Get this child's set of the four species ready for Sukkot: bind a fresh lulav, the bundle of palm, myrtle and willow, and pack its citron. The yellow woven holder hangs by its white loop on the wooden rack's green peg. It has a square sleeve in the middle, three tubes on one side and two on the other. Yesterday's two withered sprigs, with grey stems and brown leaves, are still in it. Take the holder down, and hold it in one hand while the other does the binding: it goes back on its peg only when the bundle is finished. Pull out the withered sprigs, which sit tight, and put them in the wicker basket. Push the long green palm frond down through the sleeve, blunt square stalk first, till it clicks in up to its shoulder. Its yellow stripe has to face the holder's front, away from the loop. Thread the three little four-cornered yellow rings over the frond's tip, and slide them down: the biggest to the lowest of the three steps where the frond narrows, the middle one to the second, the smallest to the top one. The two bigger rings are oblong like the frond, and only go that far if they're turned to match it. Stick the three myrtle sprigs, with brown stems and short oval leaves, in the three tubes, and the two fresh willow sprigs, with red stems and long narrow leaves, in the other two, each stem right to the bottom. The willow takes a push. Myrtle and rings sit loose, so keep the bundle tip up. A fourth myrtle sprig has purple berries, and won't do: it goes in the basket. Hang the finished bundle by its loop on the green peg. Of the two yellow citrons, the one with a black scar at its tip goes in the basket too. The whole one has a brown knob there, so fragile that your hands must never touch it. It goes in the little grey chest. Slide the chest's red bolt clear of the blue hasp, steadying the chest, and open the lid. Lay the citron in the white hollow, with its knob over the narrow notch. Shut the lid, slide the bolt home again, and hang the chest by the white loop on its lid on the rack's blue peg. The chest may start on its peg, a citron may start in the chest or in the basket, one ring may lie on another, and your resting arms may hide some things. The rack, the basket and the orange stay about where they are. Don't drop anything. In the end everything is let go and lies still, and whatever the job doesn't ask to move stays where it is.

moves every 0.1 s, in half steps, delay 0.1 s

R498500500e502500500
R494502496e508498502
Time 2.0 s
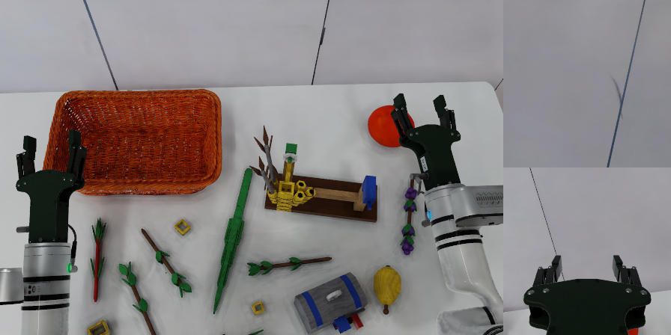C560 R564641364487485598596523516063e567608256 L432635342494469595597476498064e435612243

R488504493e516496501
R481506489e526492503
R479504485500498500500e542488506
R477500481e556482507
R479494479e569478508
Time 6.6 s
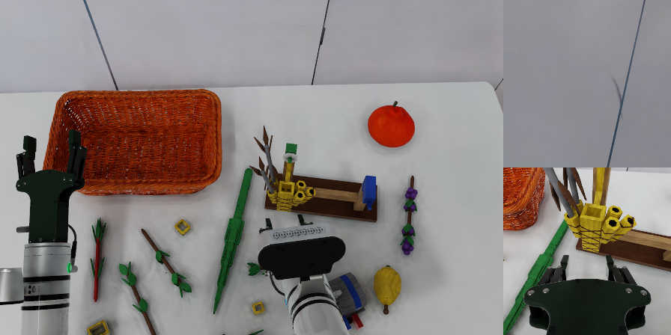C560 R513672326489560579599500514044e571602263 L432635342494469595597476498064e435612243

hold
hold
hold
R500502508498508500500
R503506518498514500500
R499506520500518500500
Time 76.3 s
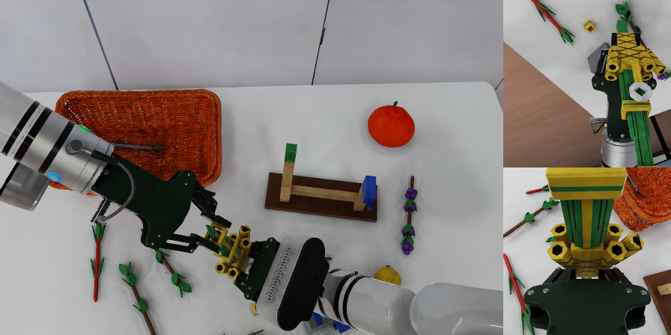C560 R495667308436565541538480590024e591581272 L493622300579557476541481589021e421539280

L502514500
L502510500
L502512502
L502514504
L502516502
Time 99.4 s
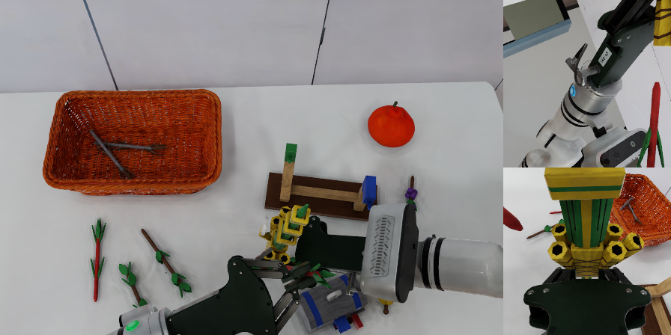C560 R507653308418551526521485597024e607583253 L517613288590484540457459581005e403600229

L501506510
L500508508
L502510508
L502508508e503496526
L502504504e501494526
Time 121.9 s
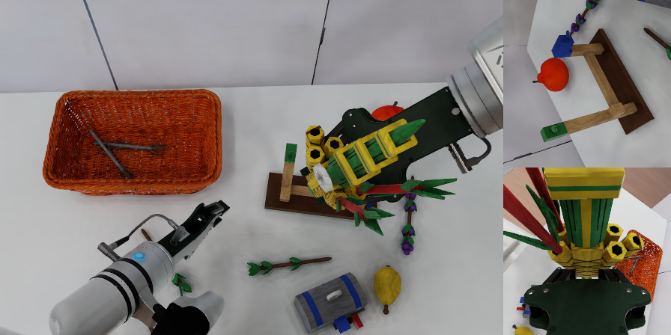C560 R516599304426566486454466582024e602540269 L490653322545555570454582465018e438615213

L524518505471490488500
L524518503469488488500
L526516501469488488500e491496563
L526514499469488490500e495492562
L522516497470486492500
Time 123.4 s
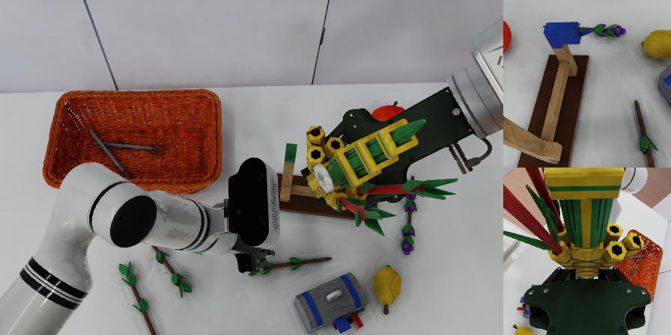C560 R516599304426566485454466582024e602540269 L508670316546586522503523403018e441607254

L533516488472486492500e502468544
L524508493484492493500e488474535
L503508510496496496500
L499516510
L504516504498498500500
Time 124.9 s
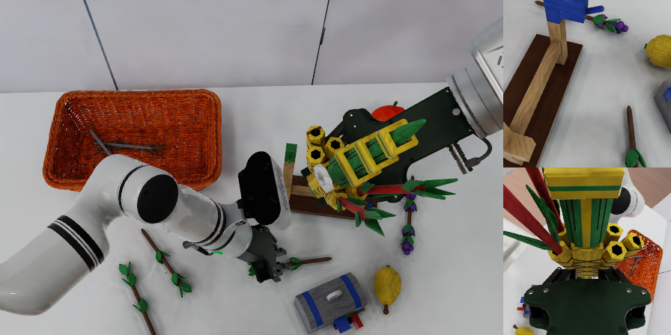C560 R516599304426566485454466582024e602540269 L514680313549587507515500401018e441599265

hold
hold
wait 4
L502506500
L504512502
L504510500
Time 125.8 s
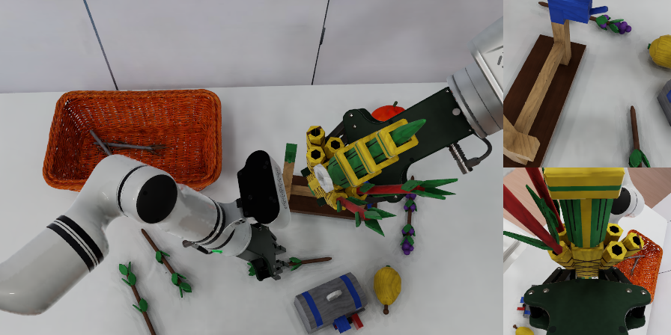C560 R516599304426566485454466582024e602540269 L513681314549587508516501401018e441599265

L508508498
L506512500e497490510
L506510498e495488512
L500506506
L500510504
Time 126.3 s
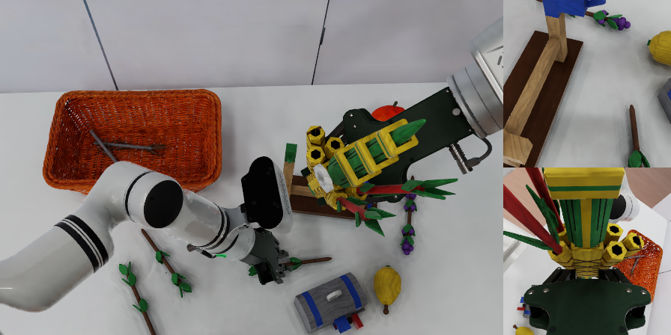C560 R516599304426566485454466582024e602540269 L514683313549587508515500401018e441598266

L502510500
L506510498
L504512500
L504510498e498490508
L504508498e499490510
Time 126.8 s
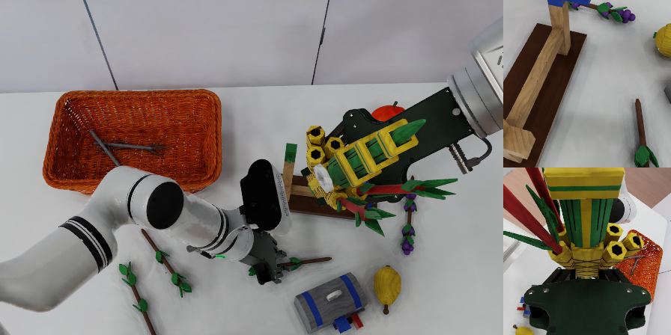C560 R516599304426566485454466582024e602540269 L514686313549587508515500401018e443598267

L498510504
L498510504
L504506498
L506500500
L502500500500500498481
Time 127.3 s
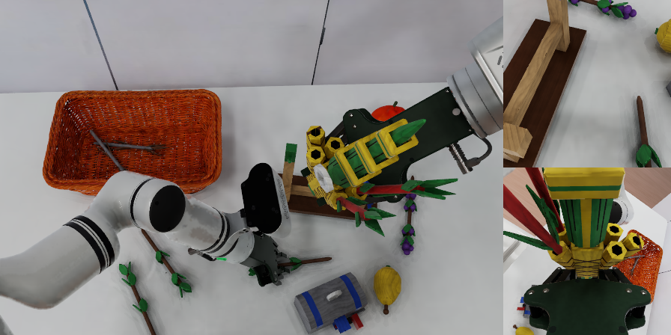C560 R516599304426566485454466582024e602540269 L514688314549587508515501401018e443596268

L502500498500500498481
L502502498500500500490e496494506
L502500498500500500495e498492508
L498500500500500500495
L498500500500500500495
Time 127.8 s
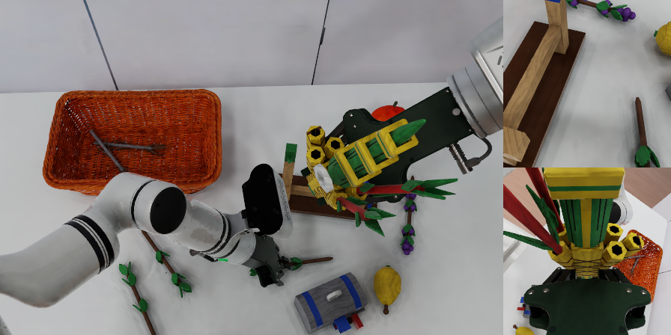C560 R516599304426566485454466582024e602540269 L515688314550586508516500401005e443596268

hold
hold
hold
hold
hold
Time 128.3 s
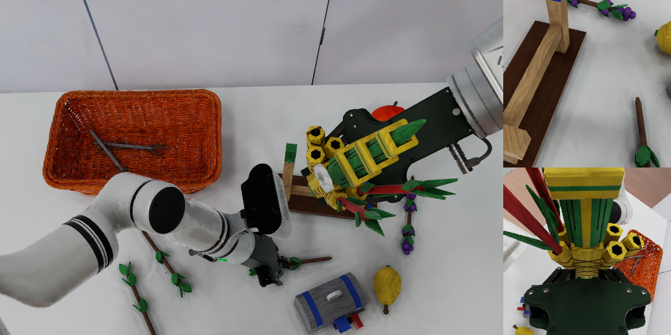C560 R516599304426566485454466582024e602540269 L515688314550586508516500401005e442596268

L500478500
L500456500
L493432510498496498495
L487422515492490496495
L483418523486482493495
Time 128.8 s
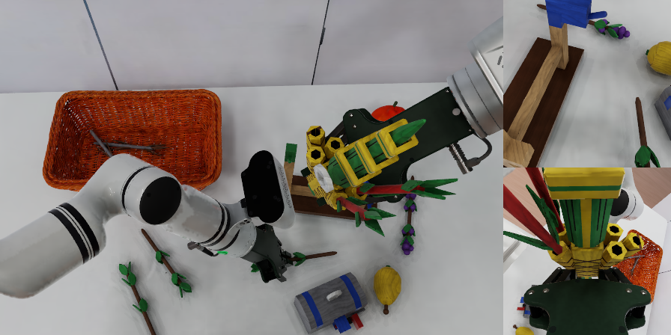C560 R516599304426566485454466582024e602540269 L515678313551586507518497402005e437593270

L481418525479476491495e467458526
L479422525477472489495e471458524
L481422527477472489495
L481426525477474489495
L483428523477474489495
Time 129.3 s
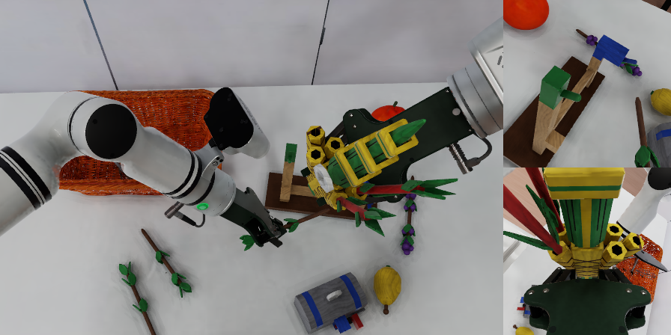C560 R516599304426566485454466582024e602540269 L512660318557582503537478410005e431585275

L483430523475472489495
L483428523475472489495
L483428523477472489495
L483430523477472489495
L485430523475472489495
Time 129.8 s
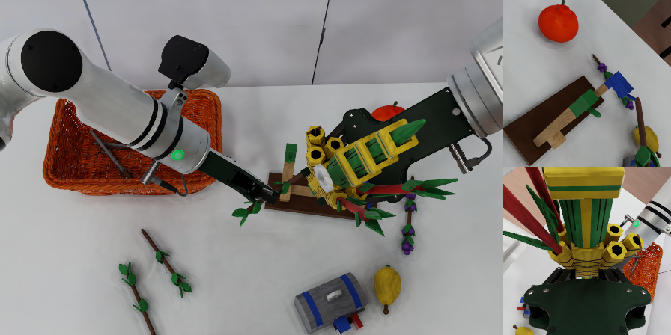C560 R516599304426566485454466582024e602540269 L508640323565576500555453431005e427577278

L487428521475474489495
L489428519477474489495
L489428517475472489495
L491428513475474491495
L493428510476474493495
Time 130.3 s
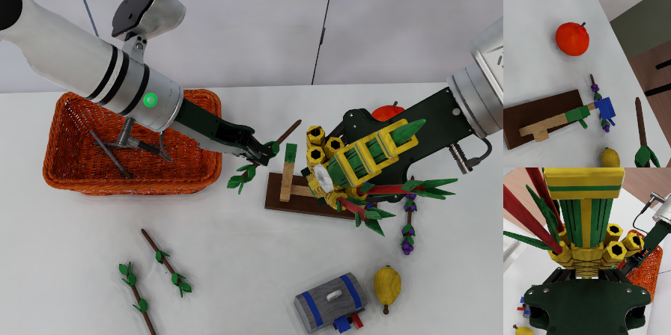C560 R516599304426566485454466582024e602540269 L505625327571570500563436457005e424571279

L496430508476474493495
L498430506476474493495
L502430502474476493495
L504430500474476495495
L506430498474476495495e490458503
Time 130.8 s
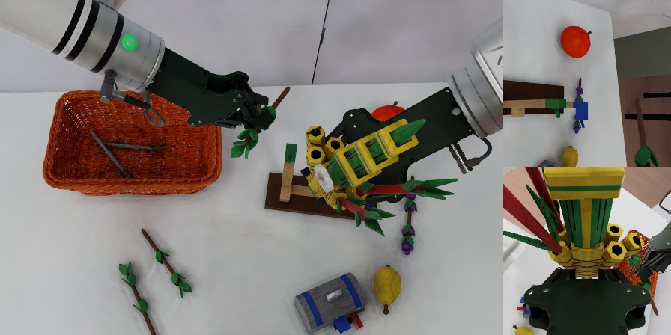C560 R516599304426566485454466582024e602540269 L505606328575566501566425494005e421563280

L508430494476476495495e490456501
L510432493474476497495
L512436491474478497495
L515438485472480500495
L517440481472480500495
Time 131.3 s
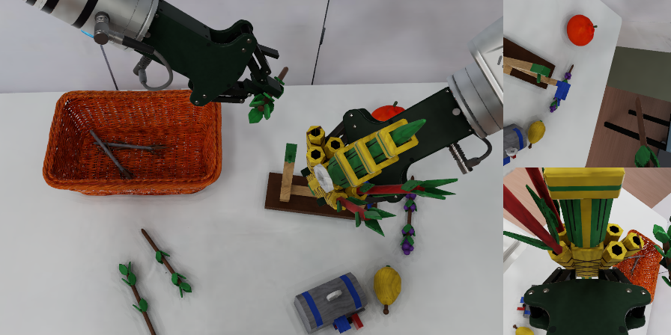C560 R516599304426566485454466582024e602540269 L507590325577564500561427529005e420554281

L521440479470480500495
L519444477470480500495
L523444475470480502495
L525448473470482502495
L527446473470482502495
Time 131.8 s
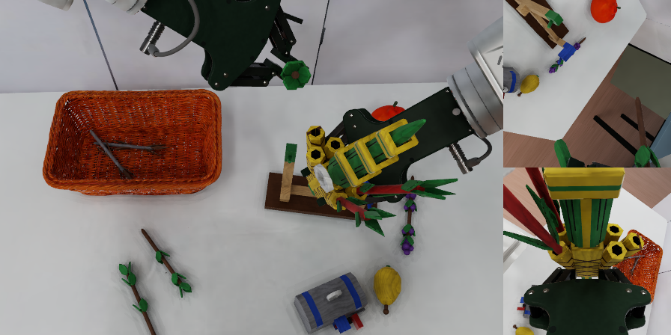C560 R516599304426566485454466582024e602540269 L513576319577564496553440561005e423545282

L525448473470482502495
L526448471470482500495
L526448471470482500495
L526448471470482502495
L528446470470482502495
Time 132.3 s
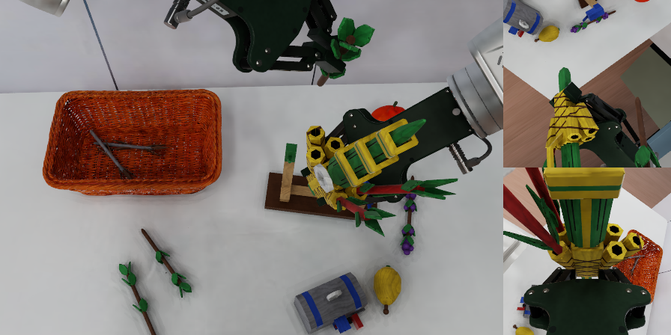C560 R516599304426566485454466582024e602540269 L519564312577563491540463584005e428537282

L528444468470482502495
L528444468468482502495
L516470469476486499495
L504496470482488499495
L493512484490492501495
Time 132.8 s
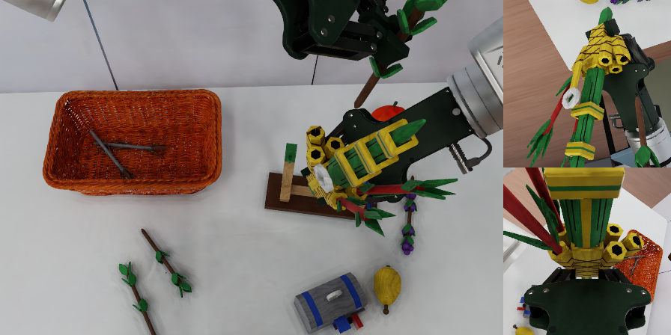C560 R516599304426566485454466582024e602540269 L525554304578562487526488596005e432531281

L492512496
L494512500
L494512500
L494510498
L494510498
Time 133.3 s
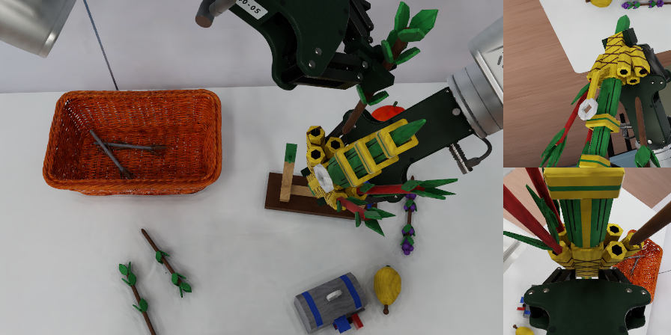C560 R516599304426566485454466582024e602540269 L523558302578562486525490596005e427534281

L496510498
L496506500
hold
hold
hold
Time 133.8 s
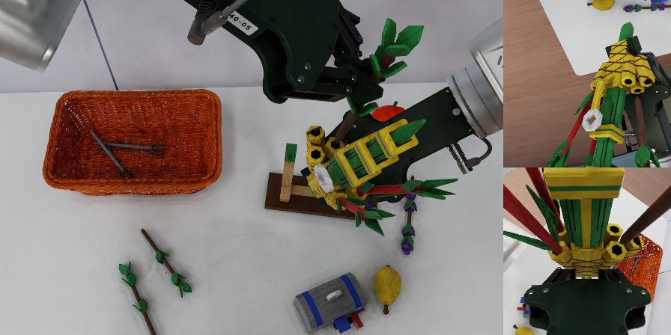C560 R516599304426566485454466582024e602540269 L522560302578561487524490597005e425535281

hold
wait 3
L502506502
L502512502
L500514502
L500514502
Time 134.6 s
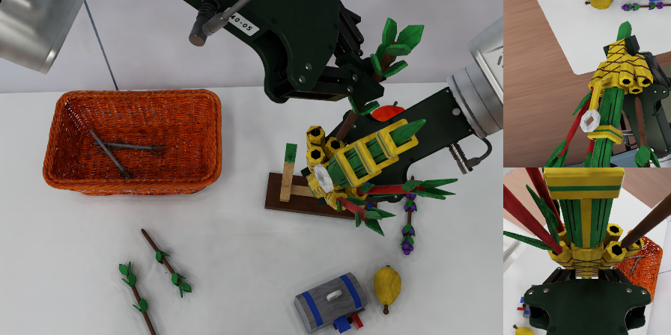C560 R516599304426566485454466582024e602540269 L522560302578561487524490597005e425536281

L500516502
L500516500
L498516500
L498516502
L498516502
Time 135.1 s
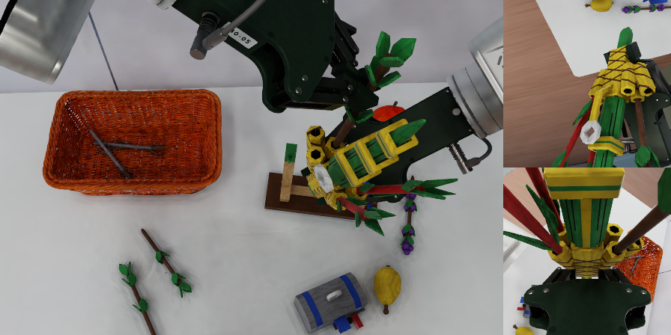C560 R516599304426566485454466582024e602540269 L522563302578561487524490596005e424538281

L500516502
L500518502
L500516500
L498516500
L498516502
